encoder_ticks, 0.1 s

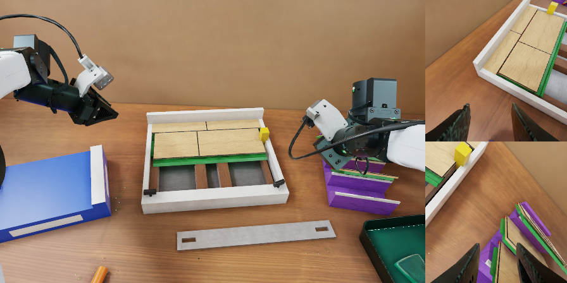R joints 0 97 64 -13 -3 -44, 459 -249 141, 69 3 -72, 51 -72 46, 40. L joints 13 126 108 -47 44 56, 523 263 161, 47 -60 -65, -78 -62 0, 41. Camera -19 8 590, 72 0 -69, 3 -100 3
2044,3153,2776,1901,2018,1542,40,2198,3477,3279,1514,2551,2683,41

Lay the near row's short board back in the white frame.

1983,3072,2724,1889,2000,1322,40,2198,3477,3279,1514,2551,2683,40
